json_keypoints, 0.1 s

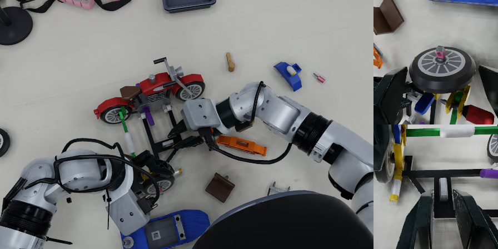R 280 17 36, -2 86 -50, 100 5 3, 19. L 216 75 38, -9 -52 -85, -11 85 -51, 74. Camera 76 54 684, 33 -10 -94, -28 -96 0
{"right": {"points": [283.1, -87.0, 96.0, 260.5, 15.8, 35.0, 299.7, 17.7, 36.4]}, "left": {"points": [226.7, 137.5, 139.6, 210.5, 114.6, 13.9, 221.0, 34.9, 62.0]}}

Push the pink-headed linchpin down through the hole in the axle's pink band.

{"right": {"points": [282.4, -111.9, 111.0, 259.9, -8.7, 50.1, 303.0, -7.2, 52.0]}, "left": {"points": [228.7, 151.0, 163.3, 212.4, 127.8, 37.6, 222.3, 47.9, 86.2]}}
